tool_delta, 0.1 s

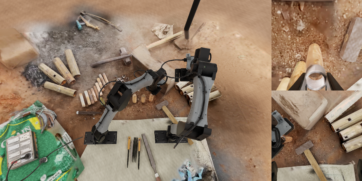R 272 662 430, 1 89 45, 100 0 -2, 98. L 123 920 469, 13 99 9, 70 -2 -71, 25. Camera 1064, 0 89 46, 100 0 0

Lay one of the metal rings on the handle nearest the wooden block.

R500500500500500500500 L493498512501496500493
